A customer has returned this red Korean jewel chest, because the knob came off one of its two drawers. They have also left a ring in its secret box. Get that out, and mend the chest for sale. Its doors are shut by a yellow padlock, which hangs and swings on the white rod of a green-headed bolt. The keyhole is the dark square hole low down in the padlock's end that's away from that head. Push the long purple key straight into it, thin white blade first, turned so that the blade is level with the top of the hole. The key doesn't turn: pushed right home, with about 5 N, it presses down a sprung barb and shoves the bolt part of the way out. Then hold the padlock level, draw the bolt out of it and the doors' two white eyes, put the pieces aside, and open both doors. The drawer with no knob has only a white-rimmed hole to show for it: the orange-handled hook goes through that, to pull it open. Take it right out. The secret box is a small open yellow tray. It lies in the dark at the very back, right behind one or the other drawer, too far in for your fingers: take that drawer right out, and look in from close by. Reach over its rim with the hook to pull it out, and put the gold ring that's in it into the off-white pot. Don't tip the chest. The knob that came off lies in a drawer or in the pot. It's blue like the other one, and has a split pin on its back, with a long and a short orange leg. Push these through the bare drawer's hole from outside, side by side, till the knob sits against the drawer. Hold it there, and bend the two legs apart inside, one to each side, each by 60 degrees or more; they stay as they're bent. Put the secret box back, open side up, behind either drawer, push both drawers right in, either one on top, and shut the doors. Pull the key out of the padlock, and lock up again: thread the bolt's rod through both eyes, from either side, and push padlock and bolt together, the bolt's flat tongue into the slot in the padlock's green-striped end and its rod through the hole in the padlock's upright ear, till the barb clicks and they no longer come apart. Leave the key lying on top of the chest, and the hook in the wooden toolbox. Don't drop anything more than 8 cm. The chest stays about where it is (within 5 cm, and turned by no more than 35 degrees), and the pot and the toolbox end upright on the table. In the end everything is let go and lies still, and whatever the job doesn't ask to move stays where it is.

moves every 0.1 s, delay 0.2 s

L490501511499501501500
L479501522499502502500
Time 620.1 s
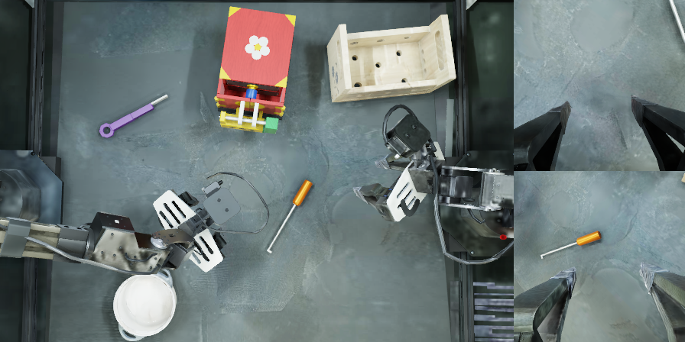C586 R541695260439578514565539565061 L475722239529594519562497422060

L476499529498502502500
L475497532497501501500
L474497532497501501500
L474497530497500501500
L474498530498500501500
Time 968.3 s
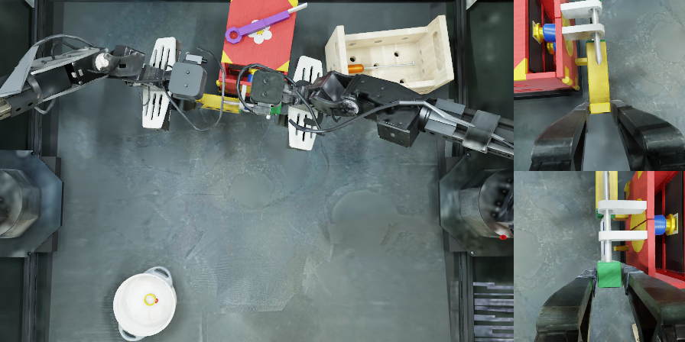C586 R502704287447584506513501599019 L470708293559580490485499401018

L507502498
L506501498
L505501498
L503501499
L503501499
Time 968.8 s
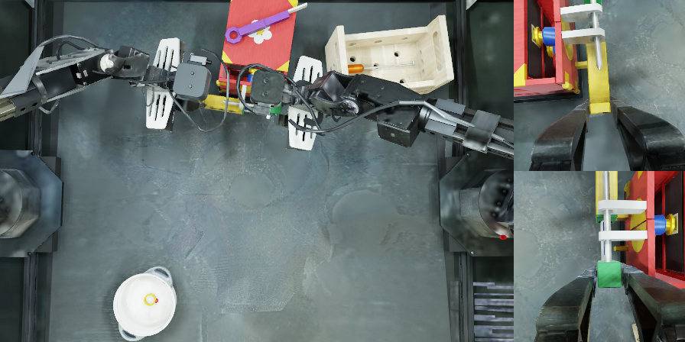C586 R502704287447584506513501599019 L472708293559580490485499401018

L503501499
L502501499
hold
hold
L503501499
L505501499
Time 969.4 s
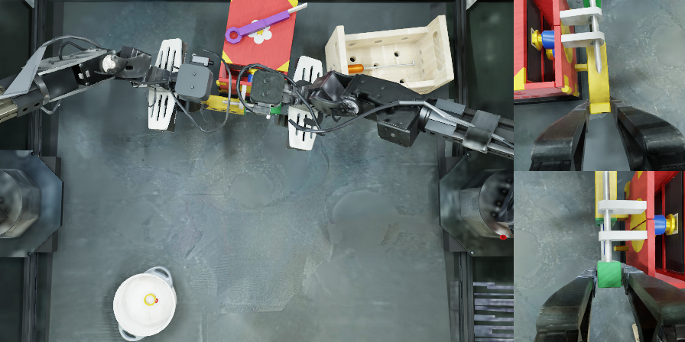C586 R502704287447584506513501599019 L472708293559580490485499401018

L506500499
L507501499
L507501499
L506501499
L506501498
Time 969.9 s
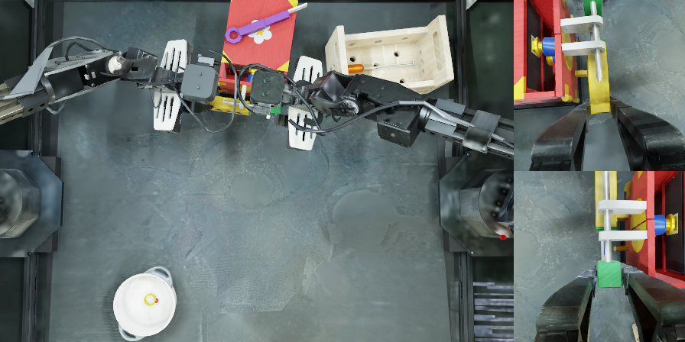C586 R502704287447584506513501599019 L475708292559580490485498401018

L506501499
L506501498
L506501498
L507501499
L505502499
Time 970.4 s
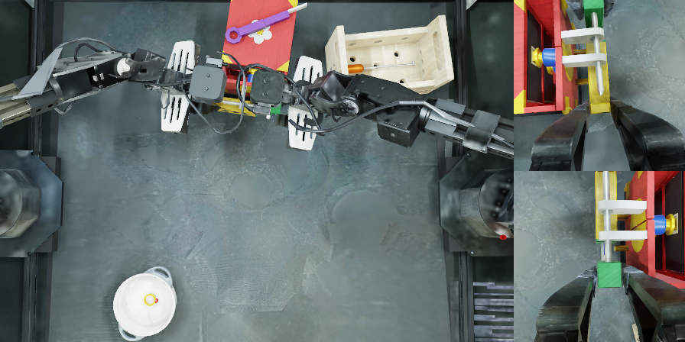C586 R502704287447584506513501599019 L478708292559580490485498401018

L505502498
L505501498
L504501498
L504502498
L506502498
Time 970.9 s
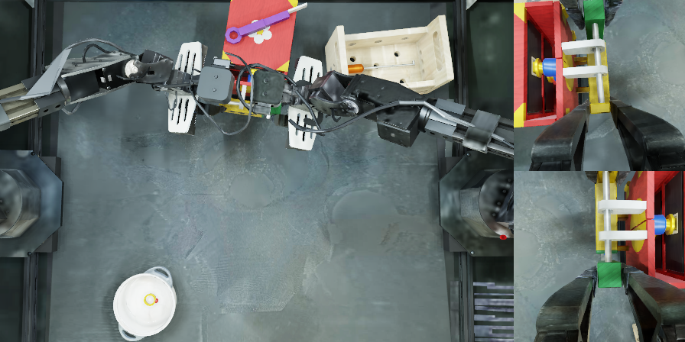C586 R502704287447584506513501599019 L481708291559580490486498401018

L506501498
L506501497
L506502498
L504501498
L503501497
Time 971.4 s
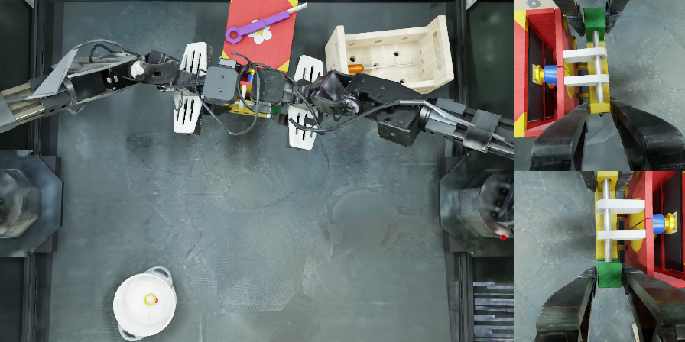C586 R502704287447585507514501599019 L483708291559580490486498401018

L500500500500500500490
L500500500
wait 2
L498500500
L496500500
L495499501
L493500500
L493500500
L493500501
L494500501
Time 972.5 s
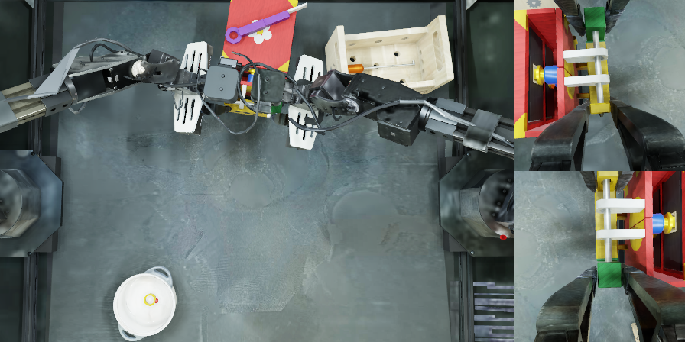C586 R502704287447585507514501599019 L483708291559580490486498401018

L494501501
L494501500
L494500500
L495501500
L496501501
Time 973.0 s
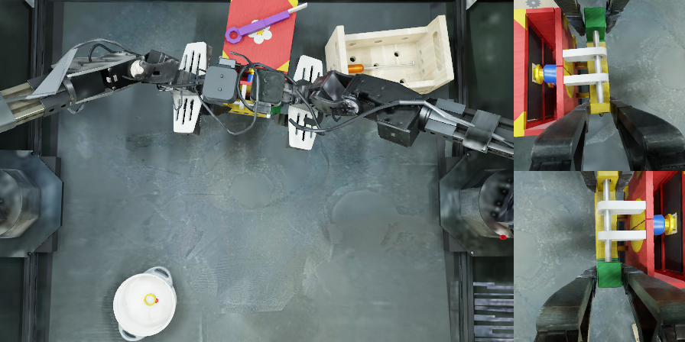C586 R502704287447584507514501599019 L482708291559580490486498401018

L497500501
L498501501
L499501501
L499501501
L497501502
L496500501
L496500501
L497499502
R501501501 L497500502
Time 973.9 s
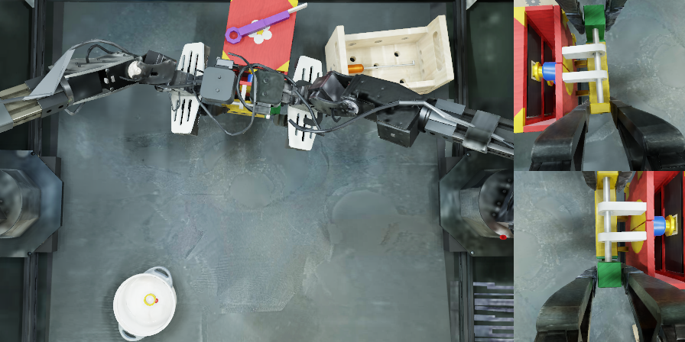C586 R502704287446584507513501599019 L482708291559580490486498401018

R501501501 L497499503
R501501501 L497499503
R501501501 L497499503
R501501501 L497499503
R502501502 L497499503
R502501502 L500500503
R502502502 L502500502
R502502502 L502501502
R502502501 L501501501
R502502501 L501501501
R502502501 L501501501
R502502502 L501501501
R502502502 L501501501
R501502502 L501500502
L501500502
L501501502
L501501501
L501501501
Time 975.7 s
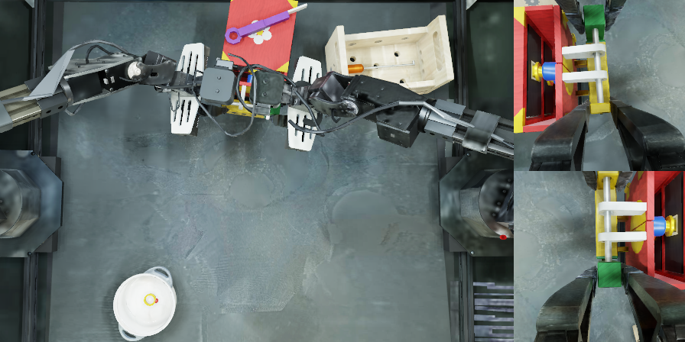C586 R502704287446584506513501599019 L482708291559580490486498401018

R501501501500500500514 L501500501500500500514
R501501500500500500509 L501500501500500500509
R501500500499500500507 L500501500500500500507
L502499499
L502499498
L502499499
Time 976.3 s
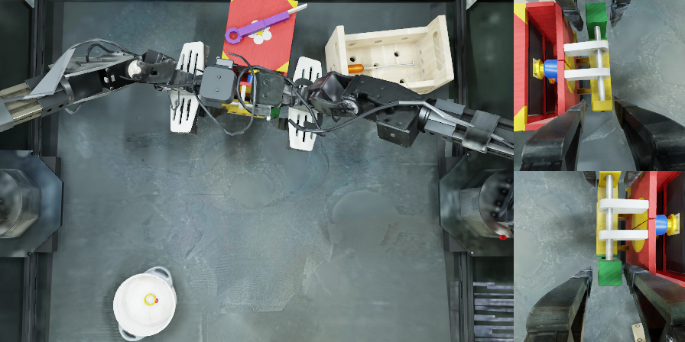C586 R502704287447585506512501599028 L481709291559580490486498401027

L502499498
L502499498
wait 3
R504492498 L494492500
R509483497 L488485500
R514472492 L480475497
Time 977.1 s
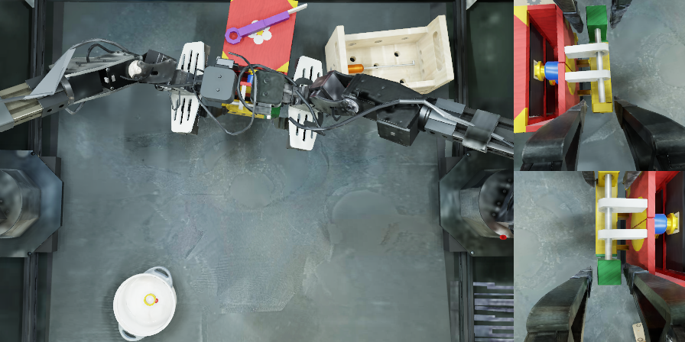C586 R502704287447585505512501599028 L482708291559580490486498401027

R517466489 L474469494
R520462483 L467467490
R521458477 L464466486
R514472482 L473478491
R506486488 L484492495
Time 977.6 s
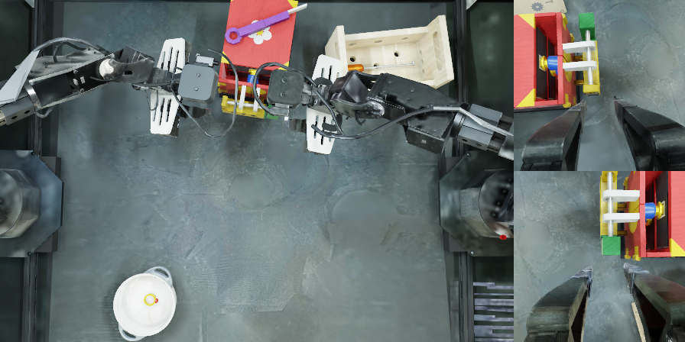C586 R509692284447585506514502599028 L474696289560580490485499401027

R501497494 L491501499
R500499496 L493504499
R499498496 L494503500
R499498496 L494503500
R499499496 L495502500
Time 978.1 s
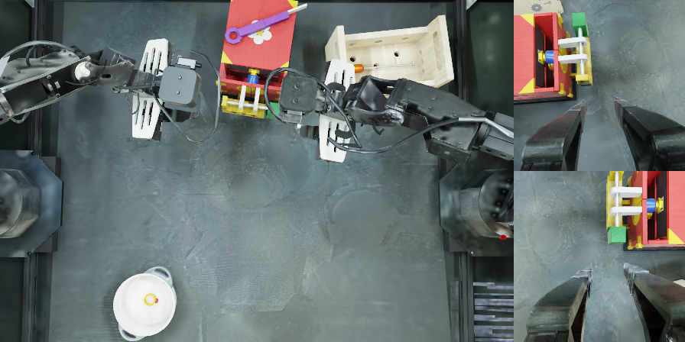C586 R512687281447585506513501599028 L470692287560580490485499401027

R499499497 L497501500
hold
hold
hold
hold
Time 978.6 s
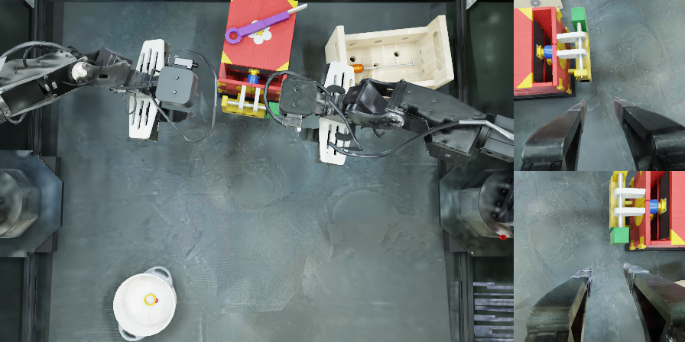C586 R512687280447584506512501599028 L469693287559580490486499401027

hold
hold
hold
hold
hold
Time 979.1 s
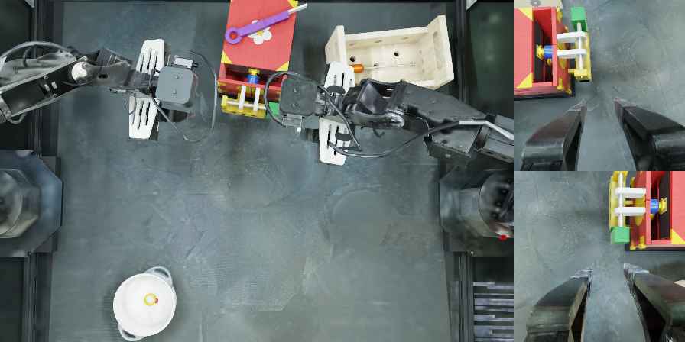C586 R512687280447584506512501599028 L469693287559580490486499401027

hold
hold
hold
hold
hold
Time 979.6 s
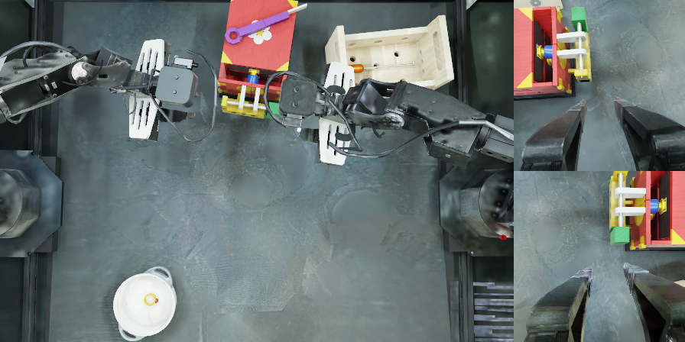C586 R512687280447584506512501599028 L469693287559580490486499401027

done
